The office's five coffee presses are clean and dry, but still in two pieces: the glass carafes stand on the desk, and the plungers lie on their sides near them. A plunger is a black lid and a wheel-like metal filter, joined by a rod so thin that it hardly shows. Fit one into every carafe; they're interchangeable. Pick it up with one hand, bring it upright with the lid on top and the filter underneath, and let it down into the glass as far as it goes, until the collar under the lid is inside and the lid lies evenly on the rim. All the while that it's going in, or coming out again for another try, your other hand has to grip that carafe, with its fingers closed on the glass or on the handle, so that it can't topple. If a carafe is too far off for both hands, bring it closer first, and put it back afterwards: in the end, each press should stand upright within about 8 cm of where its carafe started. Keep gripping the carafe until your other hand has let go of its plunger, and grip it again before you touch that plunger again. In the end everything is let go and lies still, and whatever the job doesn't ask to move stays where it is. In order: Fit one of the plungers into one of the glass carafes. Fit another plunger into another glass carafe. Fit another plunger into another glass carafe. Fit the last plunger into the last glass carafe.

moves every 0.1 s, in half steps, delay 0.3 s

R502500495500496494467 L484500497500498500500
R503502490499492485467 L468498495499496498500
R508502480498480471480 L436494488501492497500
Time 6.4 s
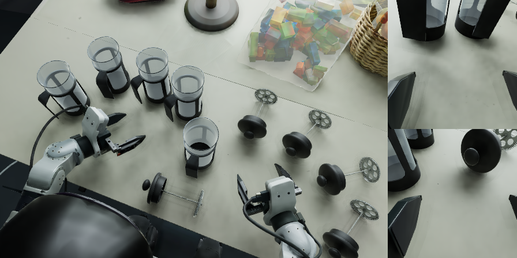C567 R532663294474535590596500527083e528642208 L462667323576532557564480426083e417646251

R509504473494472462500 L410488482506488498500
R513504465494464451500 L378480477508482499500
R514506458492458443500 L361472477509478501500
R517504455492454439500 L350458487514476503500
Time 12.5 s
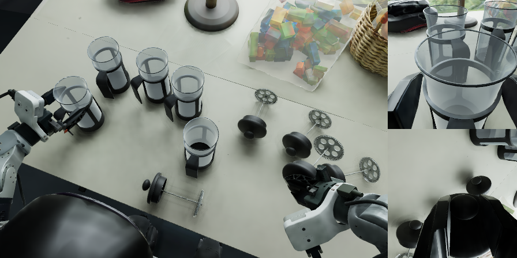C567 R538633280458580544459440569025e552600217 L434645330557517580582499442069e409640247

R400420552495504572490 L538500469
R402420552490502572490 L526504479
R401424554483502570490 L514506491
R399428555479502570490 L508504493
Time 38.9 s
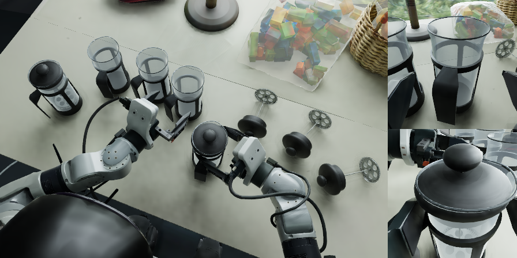C567 R504647305422515561561501579077e543633230 L487645327558515580581499441083e417639271

hold
hold
R500500500
R500498500
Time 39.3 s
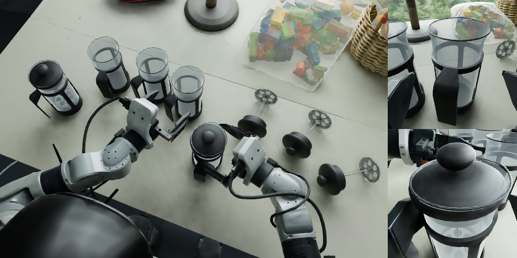C567 R504647305422515561562501579083e543633230 L487645327558515580581500441083e417639271

R500492500
R500486500
R502482499
R503478501
R511478494
R520480486
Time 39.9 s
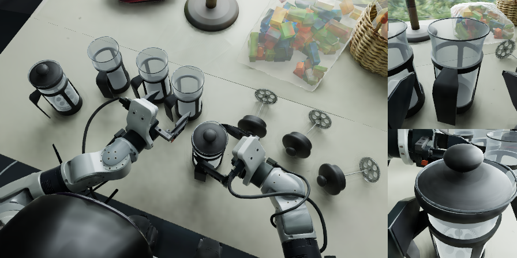C567 R504647305423516561562501578083e543632230 L487645327558515580581500441083e417639271

R532480477
R538480471
R557480459506498493500
R573484449507496485500
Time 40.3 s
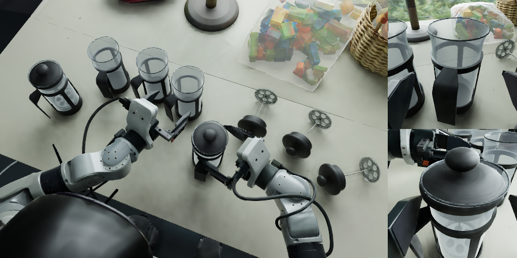C567 R507645303423517561563502578083e544631227 L487645327558515580581500441083e417639271

R585492447508490463500
R588500450506486447500
R585510460505482432467
R580516468502480431467
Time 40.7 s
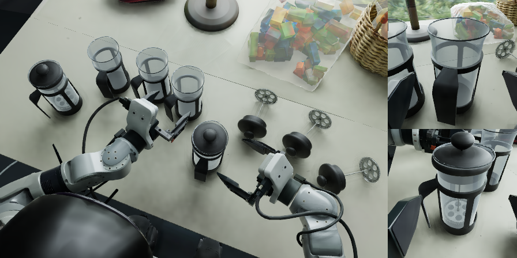C567 R517645294423523560561497579083e547626221 L487645327558515580581500441083e417639271

R577520478499480430480
R577520482499480428500
R578522486496480427500
R579524488494478427500
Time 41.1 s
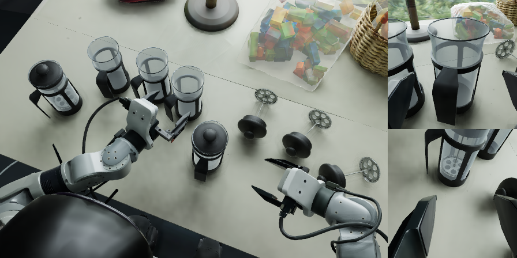C567 R531648287431552551546476586052e551618219 L487645327558515580581500441083e417639271

R582522491492478428500
R584520490492480426500
R587518493490480427500
R588514495489480430500
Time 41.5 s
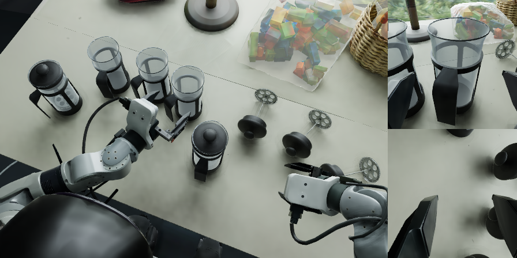C567 R544652285454578542520463591051e552613221 L487645327558515580581500441083e417639271

R578508499488482438500
R569508496488486445500
R552504496492490460500
R540502498493492470500
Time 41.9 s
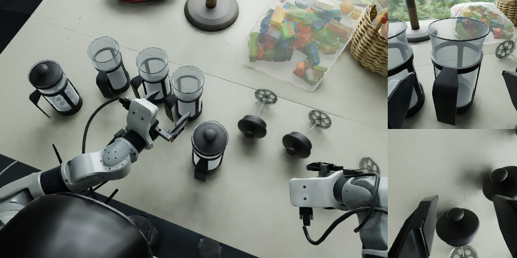C567 R558655284486593533493466594051e553610224 L487645327558515580581500441083e417639271

R522496501496496484500
R513496501499498492500
R506494500
R504494500
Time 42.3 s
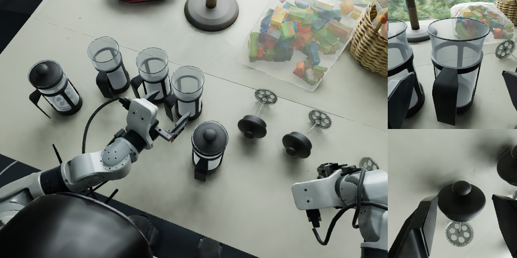C567 R566656284506596528479474594051e553610226 L487645327558515580581500441083e417639271

R503494501
R504494500
R504494500
R504496500
R503496501
R503496501
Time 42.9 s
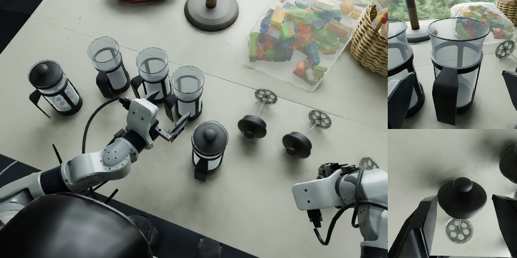C567 R567656284508596527478475594051e553610227 L487645327558515580581500441083e417639271

R501496502
hold
hold
hold
hold
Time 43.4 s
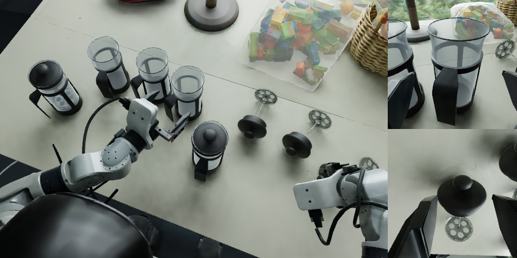C567 R567655284508596528478475594051e553610227 L487645327558515580581500441083e417639271

R502516506501502502500 L509498514
R504530511 L519494527503498501500
R506550515 L529496543
R506562515 L531502550
R505558513 L528510547
R505548509 L522516541
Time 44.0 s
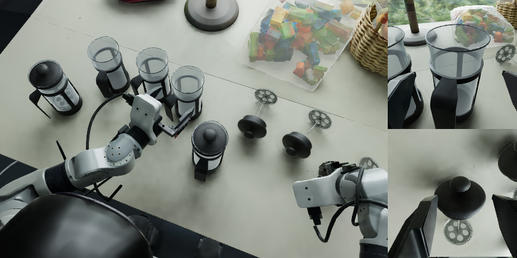C567 R568658286508596529479473594051e553611228 L490643330558513580581500441083e420639273

R503534503497500499487 L514518527
R501524502498500501487 L509514518
R498514501498500501460 L505506509
R496508501498500501462 L504498505
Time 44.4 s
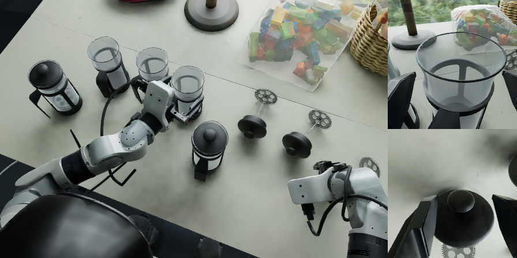C567 R569667288508596528480474594048e552615232 L495645337558515580581500441083e426639278

R496506500498498501475 L503494503
R496506500498498501475 L503492503
R496506500498498501475 L503492503
R496492500 L503496501502500499471
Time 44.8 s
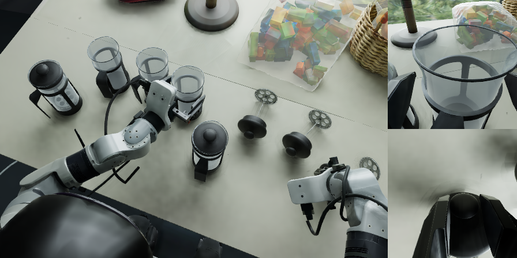C567 R569668288508596528480474594026e551616232 L495647339557515580581500442083e428640278

R496476500 L501498502500500500471
R487450511507502506490 L501498502500500500483
R479428525514506514490 L500500500500500500486
R462410546525510527490 L500498500500500500486
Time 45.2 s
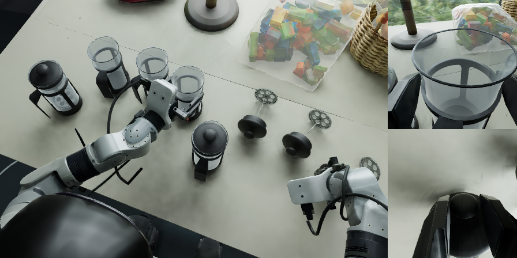C567 R569668288508596527479476595026e551615233 L496646339558514580581501442069e428640278

R448400560533512537490 L500498500500500500486
R434398569536512546490
R427398574537512553490
R422400576534512558490
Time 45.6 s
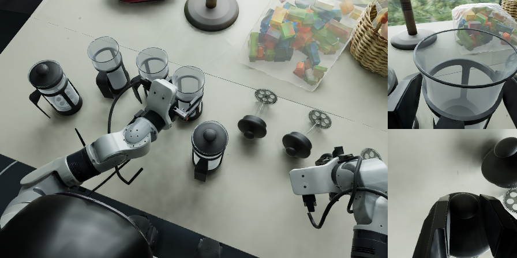C567 R565656293500594534485466593026e552613233 L496646339558515580581501442068e428640279

R419402575532510558490
R418402571527510560490
R414400568523508562490e489490540
R412400563517506564490e486486544
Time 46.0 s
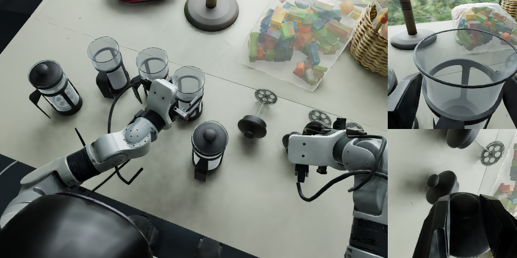C567 R552640306477581554506446584026e551612237 L496646339558515580581501442068e428640279

R412406561513504563490
R406414558507504564490
R406412558504504563490
R401418556498504563490
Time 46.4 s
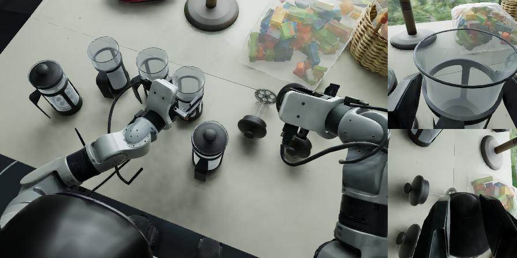C567 R537622318454560565531441575026e549611245 L496646339558515580581501441068e428640279

R399424555491502563490
R391446551483504562490
R386462549477504560490
R397490538473504548490
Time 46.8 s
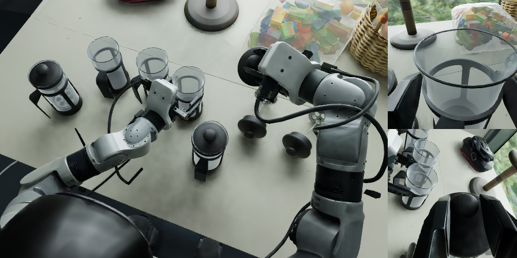C567 R519608329436537567552456573026e542610256 L496646339558515580581501441068e428639279

R409508532472502538490
R435514520477502525490
R451512512483500517490
R472502504492500507490
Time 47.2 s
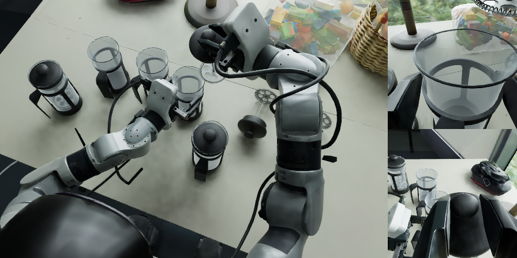C567 R500604338428524565564487576026e532609265 L496646339558515580581501441068e428639279

R481494501
R489488498
R488488496
R488488496
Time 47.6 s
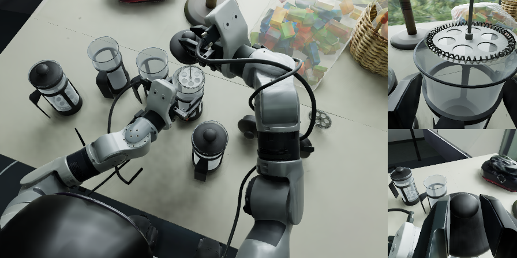C567 R493607340427524564566501575026e528610268 L496646339558515580581501441068e428639279

R488488496
R490490497
R493494498
R496498500
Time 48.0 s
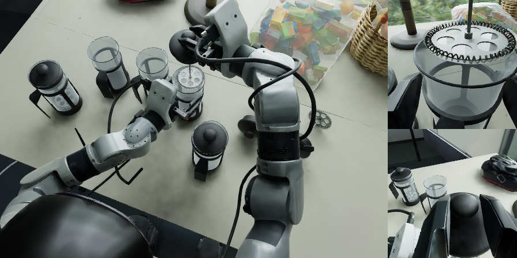C567 R493607340427523564566502575026e528610268 L496646339558515580581501441068e428639279

hold
hold
hold
hold
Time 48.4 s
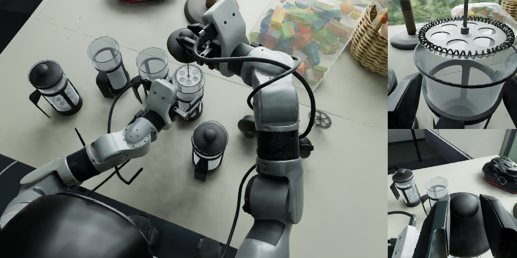C567 R492606340426523564565501576026e527610268 L496646339558515580581501441068e428639279

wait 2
R503506497501500504490
R506510493504500505490
R506514493504500505490
R506514498
R506520500
R504528500
R503540501
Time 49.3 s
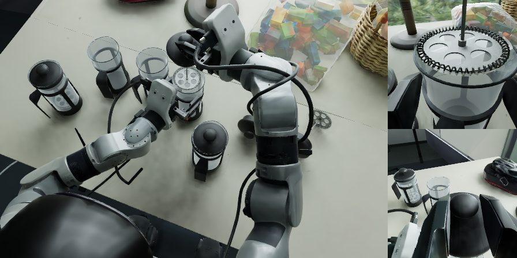C567 R492608339425521563565501576026e528612267 L496646339558515580581501441068e428639279

R503548501
R503558501
R503566501
R503570501
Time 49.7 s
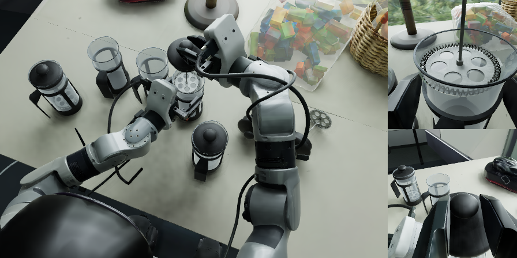C567 R492613339425519563564501576026e528616266 L496646339558515580581501441068e428639279

R503570501
R503564501
R503558501
R504548500
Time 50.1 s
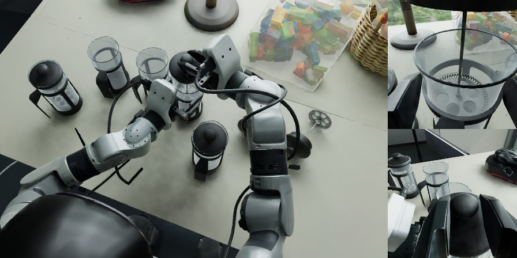C567 R492624339425519564565501576026e527621264 L496646339558515580581501441068e428639279

R504542499
R501534497
R501530497
R501522497
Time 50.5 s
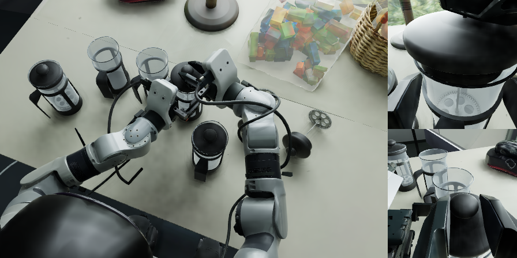C567 R492632339425519564565501576026e526624263 L496646339558515580581501441068e428639279

R501516497
R501512497
R501510497
R501510497
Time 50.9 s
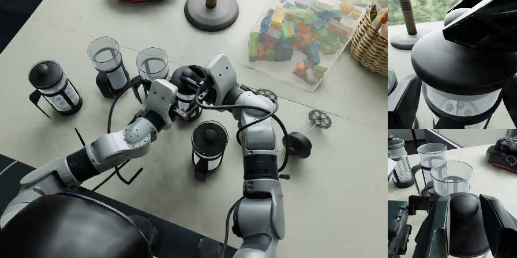C567 R492635339425519564565500576026e525625263 L496646339558515580581501441068e428639279

R499506498
R499504498
hold
hold
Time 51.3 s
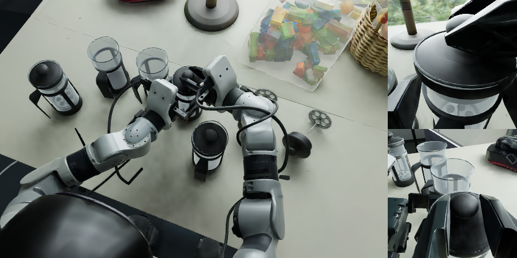C567 R492636339426520564565500576026e525625263 L496646339558515580581501441068e428639279

hold
hold
R500500500498500501525
R500498500498500501525
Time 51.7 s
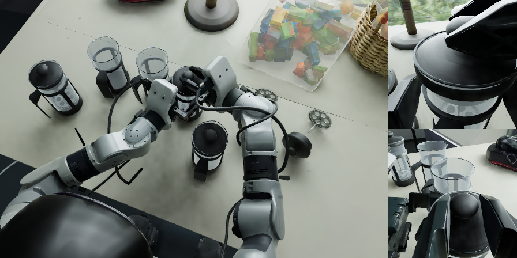C567 R492636339425520564565500576026e525626262 L496646339558515580581501441068e428639279

R504486499498500501520
R507472495
R515458490
R522450483504500500500
R539454468513496489500 L500500500500500500516
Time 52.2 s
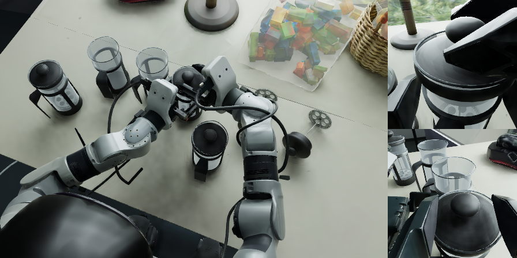C567 R492636338425521563565501576049e526626262 L496646339558515580581501441068e428639279

R556460456523492476500 L500500500500500500516
R568478449533486462500 L500502500500500500511
R570496446539482451500 L497506499
R570514448539482443500 L490504491
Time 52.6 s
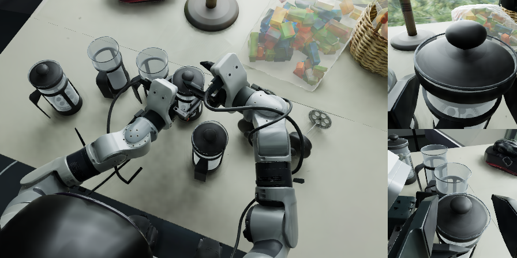C567 R498630335426522563564495577049e531625259 L496645339558514580581500441077e428639279

R568524449537480439500 L484500480
R567532450532480437500 L477500468
R567538451529480436500 L474502459
R570544453524482433500 L457500454
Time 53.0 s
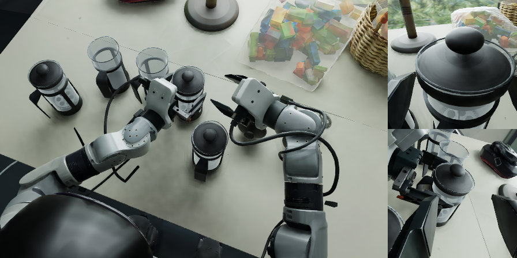C567 R511631325427532561549462578049e540625251 L495644338558513580581501441083e427639278

R571546455522482432500 L442494453
R573548456515482431500 L422488480500498500500
R573548456513482431500 L412486509
R578548458508482431500 L417494540
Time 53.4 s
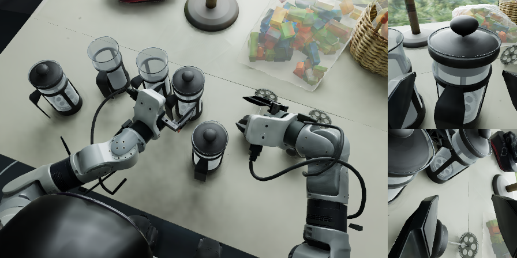C567 R522638316436550559518436574049e545623244 L488644332558514580581502442083e420638274

R581546459504482430500 L425504556498502494500
R583544460499482430500 L442514551494500496500
R586542462498482430500 L453520539493500498500
R579536466495486440500 L474516521
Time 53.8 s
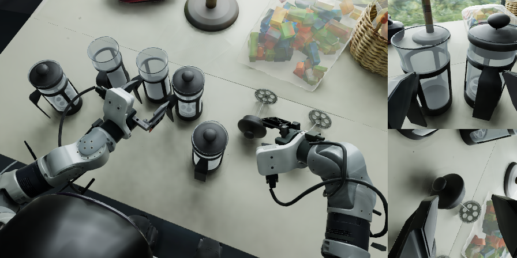C567 R535647308455570555479432570049e548620238 L474642334558513581581503441083e409633269

R574530468493488447500 L483510511
R557518476494492462500 L491506503
R545510483496494472500 L491506503
R529502491499500485500 L491506503
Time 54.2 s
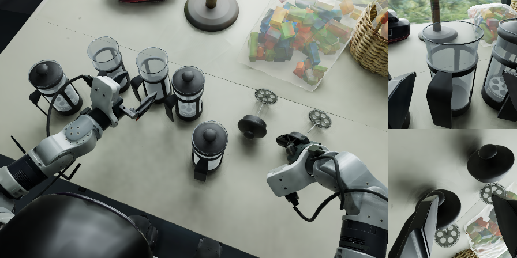C567 R547654302480584550446448566049e550617236 L468644339559514580580500440083e408631269

R520496497502502493500 L491506503
R513494500 L494506500
R512494498 L496506500
R512494498 L496504501
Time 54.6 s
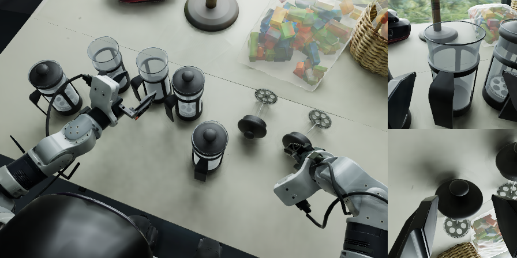C567 R553657299491588547436459565049e551616235 L468644340559514580580500440083e408631270

R512494498 L498502501
R509494501
R506496500
R504498499
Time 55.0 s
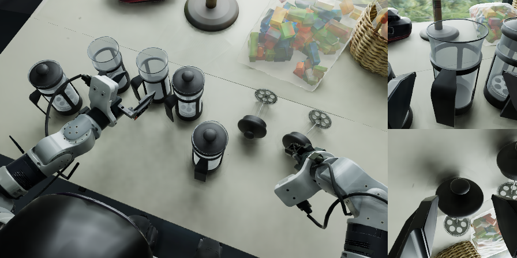C567 R553657299492588547435459564049e551615235 L467645340558514580581500441083e408631269

hold
hold
hold
hold
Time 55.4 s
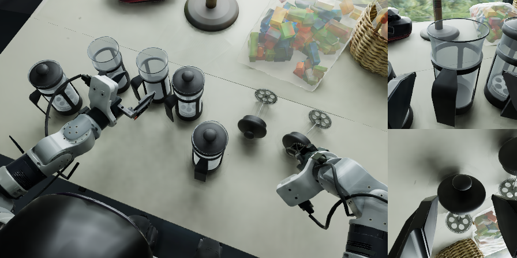C567 R554656299492588547436459565049e551615235 L467645340558515580581500441083e408631270

R499514509 L509498512
R498526518499502503500 L516496526
R500546523 L527498543
R499558526 L533506548
R500554523 L529512543
R503546518 L524518536
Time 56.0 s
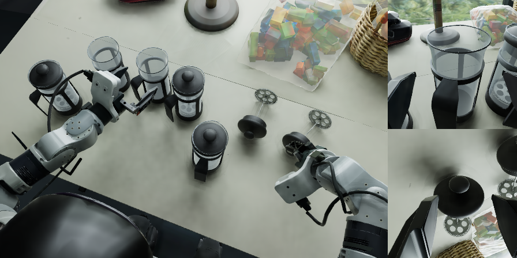C567 R554659301491587548438457565049e550616236 L469643343558513580581500441083e410632272

R502532512499500498488 L515520524
R503522507499500498488 L512518515
R501510504499498498460 L507510506
R499504503499498496462 L508500504
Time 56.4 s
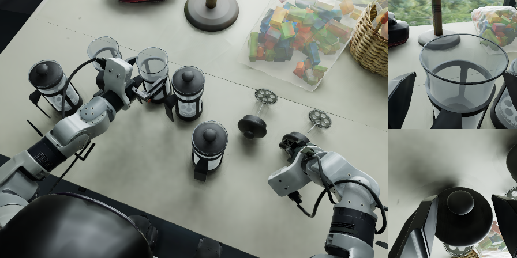C567 R553667305490587548438457566047e548619241 L474644350558514580581499441083e416633277

R498504501499498496476 L507496502
R496504501499498496476 L509494501
R499502503499498498476 L509494501
R498490501 L509494501504500499471
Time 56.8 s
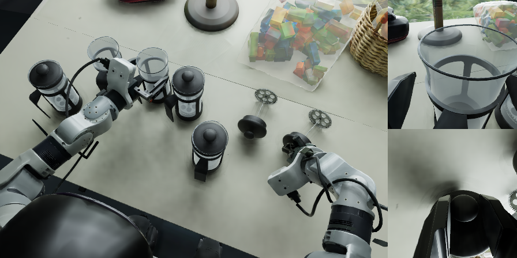C567 R553668306490587548438457566025e548619242 L474647351558516580581499442083e418634278

R500476500 L504496500502500499471
R487450500503498507490 L502498499502500499483
R477428507507496514490 L502498499500500500486
R449408513515492529490 L500492500502500499486
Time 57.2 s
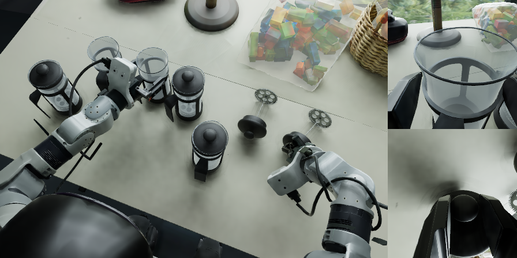C567 R553668305491588547437458566025e548619242 L475646351558515580581500441069e418634278

R431398515519490540490 L499486496500500500486
R416392521521490552490 L493482481
R411392525520492559490 L487480466
R409394532517496564490 L481482449
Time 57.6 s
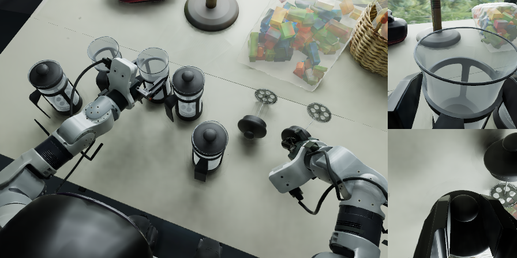C567 R549657306482585550440450563025e549617242 L475646351558515580581500441068e418634278

R409394536513500570490 L480482439
R412396539507504570490 L481484439505500496490
R415394542503504571490 L485484442506500493490
R419396545498506569490 L487490460507500495490
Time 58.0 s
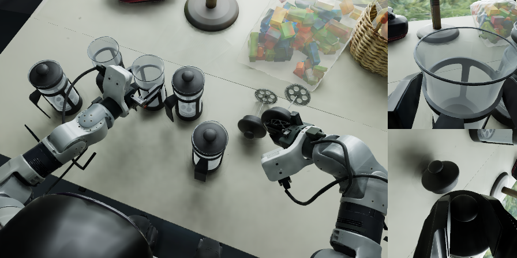C567 R534641310454569556459427556025e548616243 L472646344558518580581501441068e413633274

R419398547494506570490 L490492474505500496490
R420404549487508567490 L496496489
R421406551484508566490 L496498495
R419412552478510562490
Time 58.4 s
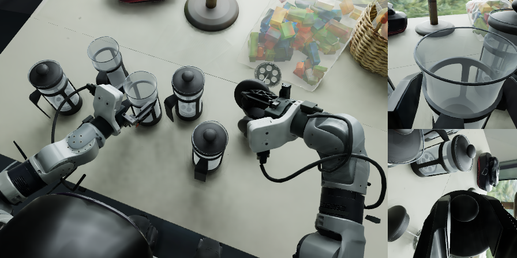C567 R519624318432545559494418556025e545617249 L469646335558516580581500441068e407632268

R417418552474510561490
R412430550467512555490
R409442547463512550490
R406462539456514542490
